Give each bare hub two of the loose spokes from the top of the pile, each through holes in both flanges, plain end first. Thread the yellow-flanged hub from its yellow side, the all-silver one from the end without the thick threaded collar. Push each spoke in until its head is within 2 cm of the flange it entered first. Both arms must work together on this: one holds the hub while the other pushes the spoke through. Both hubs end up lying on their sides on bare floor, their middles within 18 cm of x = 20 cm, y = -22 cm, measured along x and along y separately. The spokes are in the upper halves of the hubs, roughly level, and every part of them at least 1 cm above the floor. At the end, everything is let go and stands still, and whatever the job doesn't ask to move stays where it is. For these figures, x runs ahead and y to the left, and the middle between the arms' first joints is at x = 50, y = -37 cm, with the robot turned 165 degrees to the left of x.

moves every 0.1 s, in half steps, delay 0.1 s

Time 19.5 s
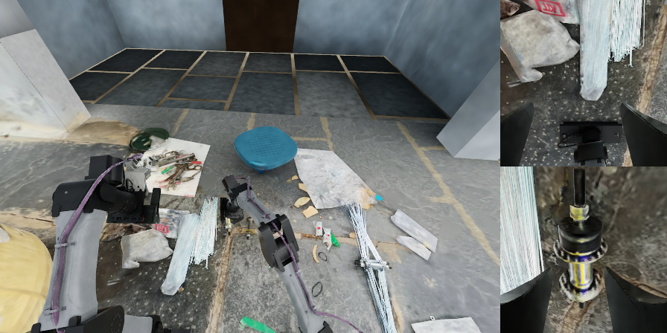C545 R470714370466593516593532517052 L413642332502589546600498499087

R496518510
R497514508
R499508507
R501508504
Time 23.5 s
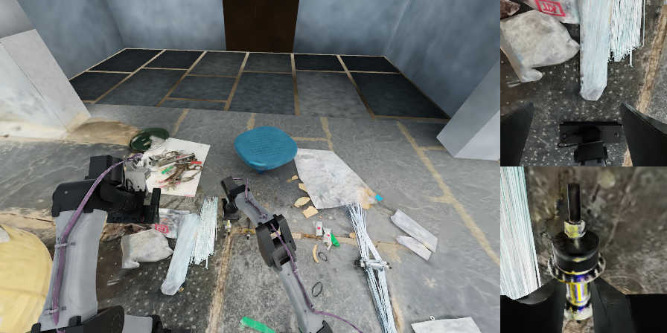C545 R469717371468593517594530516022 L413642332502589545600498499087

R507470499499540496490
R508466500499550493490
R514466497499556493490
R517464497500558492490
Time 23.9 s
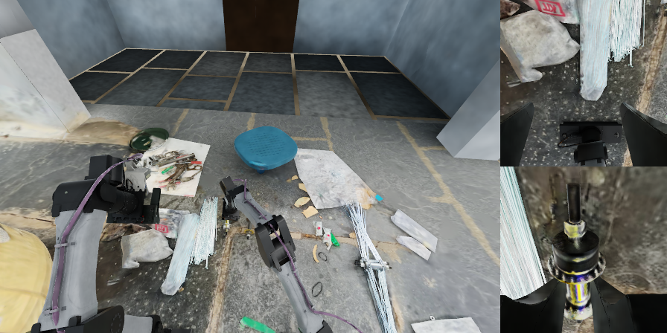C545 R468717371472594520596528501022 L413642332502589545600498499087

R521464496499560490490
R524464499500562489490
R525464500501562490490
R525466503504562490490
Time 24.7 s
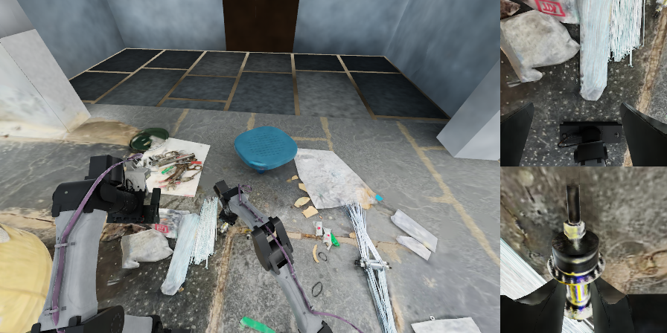C545 R471717369495597525585517450022 L413642332502589545600498499087

R514496511507544496490
R508498511507528496490
R510500507504516496490
R510498507504510496490
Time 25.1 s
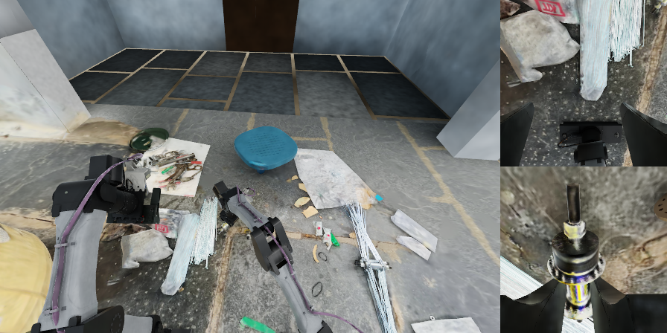C545 R472717369501597526575516436022 L413642332502589545600498499087

R511498506504508496530
R510500504503506494530
R510500504503506494526
R510500501501506496500
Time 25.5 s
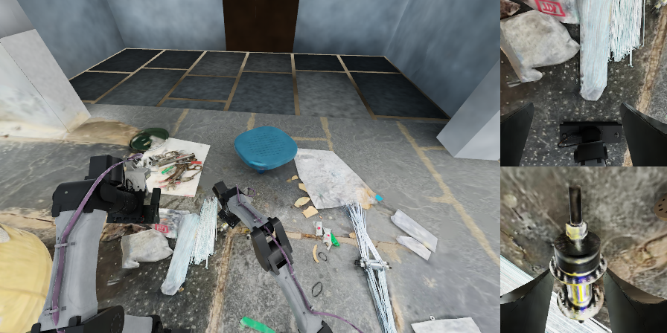C545 R472717370502596527574517434050 L413642332502589545600498499087

R510500501501504496500
R510500501501504496500
R510500501501504496500
R511478492501502504500
R513456484503500514500
R514446477501498527500
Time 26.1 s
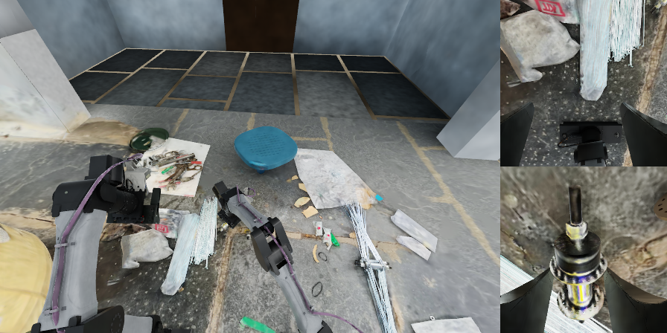C545 R472717370501596528573518434051 L413642332502589545600498499087

R516434470498494535500
R520424475501492541500
R524414479504492544500
R530406473504490541500
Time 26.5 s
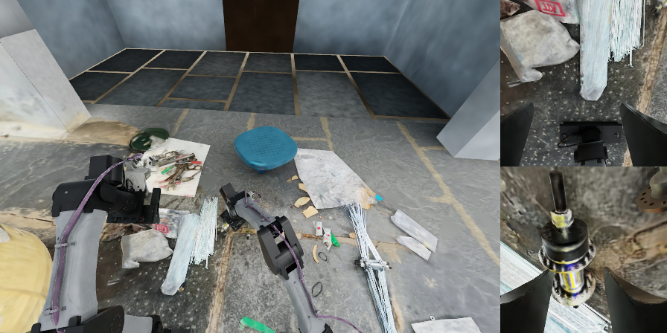C545 R473715366486595527571529435051 L413642332502589545600498499087

R535404465503490540500
R526420472517450514500
R514436483531412492500
R506452489544382473500
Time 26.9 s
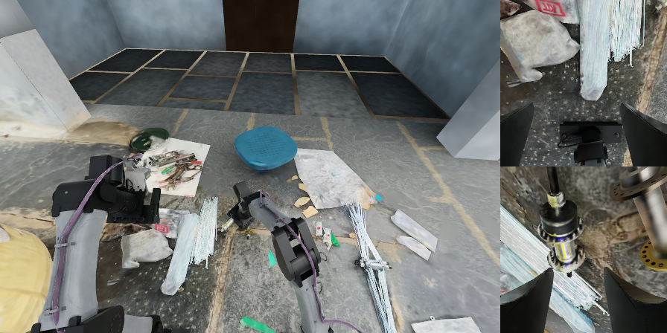C545 R478708363471592526573539444051 L413642332502589545600498499087

R503454497551366466500
R499460501555358462500
R500474500555356456500
R504486499555356454500
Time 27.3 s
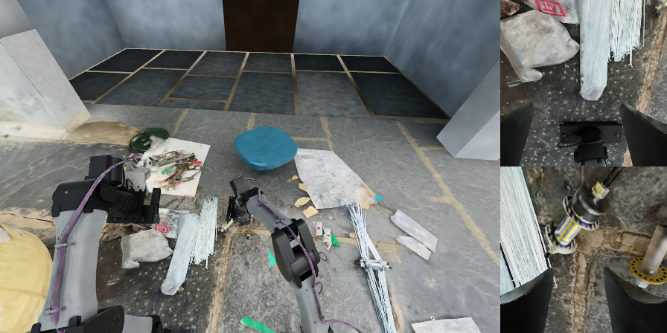C545 R478703363468591527595531506051 L413642332502589545600498499087

R507488501554356452500
R508486506555356454500
R510484510557356452500
R510482510557356452500
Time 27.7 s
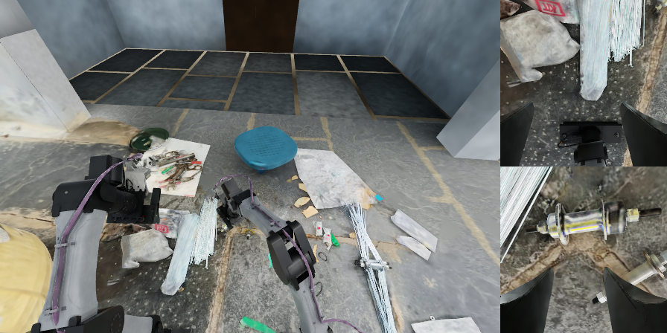C545 R477703362468591526569503573051 L413642332502589545600498499087

R513482504557356452500
R511476500557356452500
R508460503560356455500
R504446507562356458500
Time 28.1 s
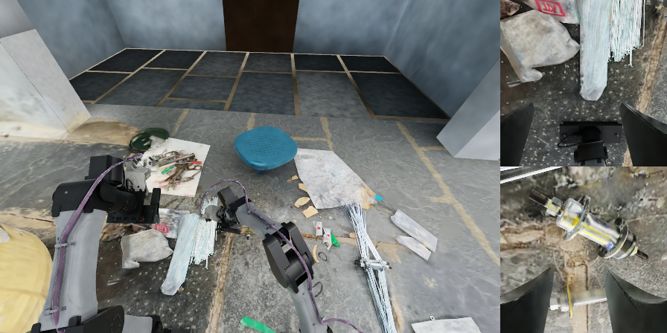C545 R478708362471592525502475597051 L413642332502589545600498499087

R501444507561354459500
R503450503545394469500
R500454500530434482500
R500456500518468493500
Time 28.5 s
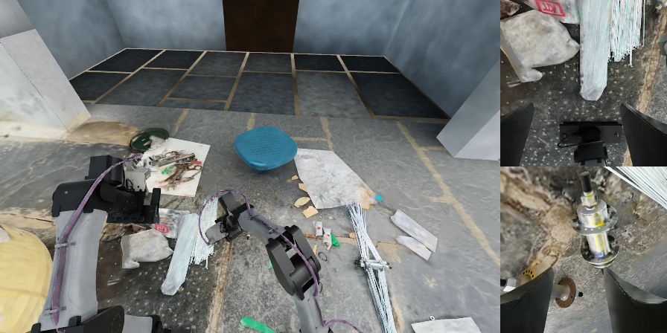C545 R477707363471592527441461571051 L413642332502589545600498499087

R500456497513484499500
R501458496510492501500
R503458494508494503500
R503458494507496504500
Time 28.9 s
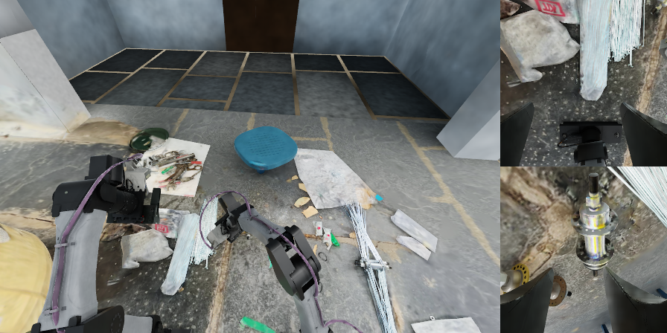C545 R477706364472592527434461564051 L413642332502589545600498499087

R503458494507498504500
R503458494507498504500
R503458494506498506500
R503458494506498506500
R503458494506498506500
R503458494506498506500
R503458494506498506500
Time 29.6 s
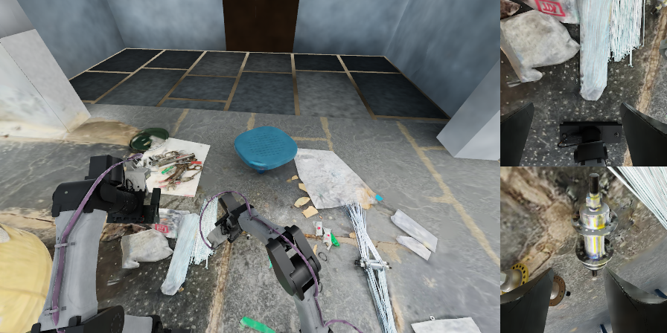C545 R477706364471592527433460563051 L413642332502589545600498499087

R503464494506500506500
R503478494
R503496494
R503506494
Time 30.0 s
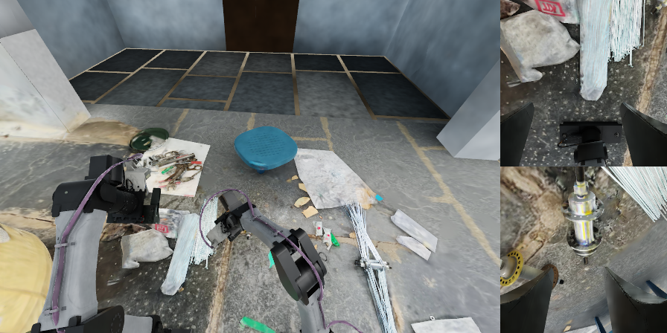C545 R477700364469590530434457561051 L413642332502589545600498499087

R501504496
hold
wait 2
R491518508499496499492
R484536518497494497492
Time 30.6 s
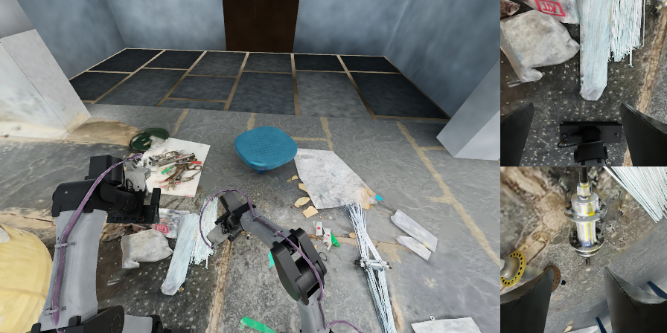C545 R477701363469590530434457561050 L413642332502589545600498499087

R477550525497492497494
R472558531496492496500
R474554528496494499500
R479534524
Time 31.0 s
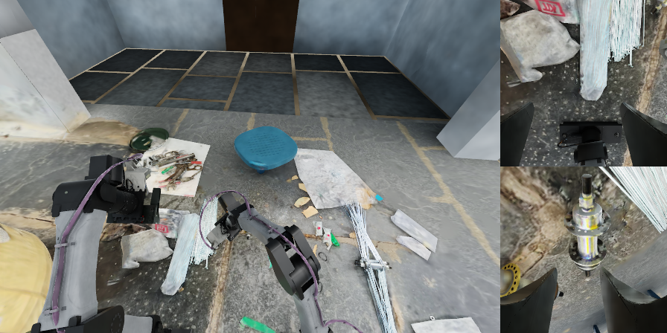C545 R475707365470591528431459560044 L413642332502589545600498499087

R480528523500496500500
R480526523
R482530521
R484534518
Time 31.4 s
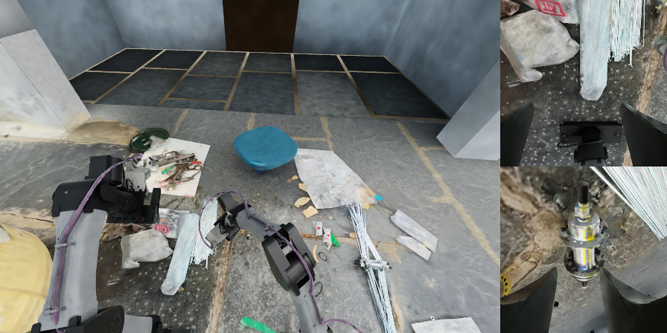C545 R474709367470591527430459559044 L413642332502589545600498499087

R483532520
R482532518
R482530518
R484526516
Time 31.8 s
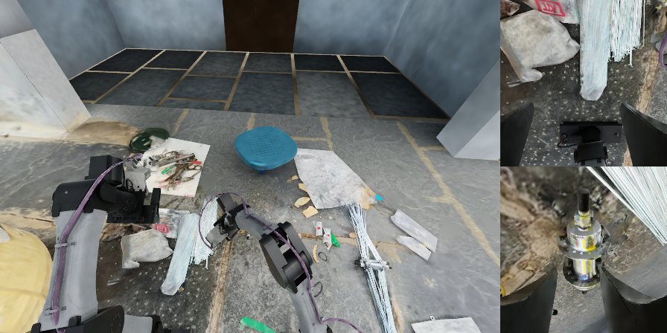C545 R473712368470592527430460559044 L413642332502589545600498499087

R486520514
R487518513
R487516513
R486516511
R487518513
R487518513
R487518510
R487518510
R489518511
R487518510
R487518510
R487518510
R487518510
R487518510
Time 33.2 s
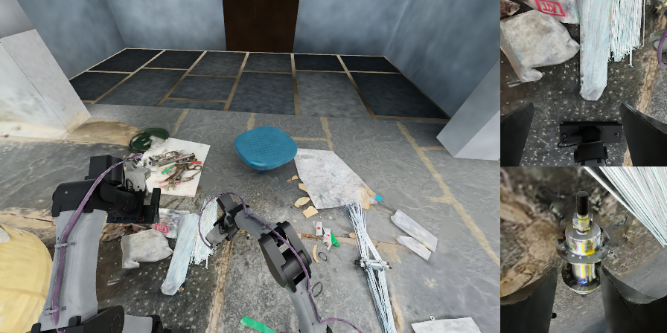C545 R473713369470591527430459559044 L413642332502589545600498499087

R490516507
R493508504
R496502504
R497498503
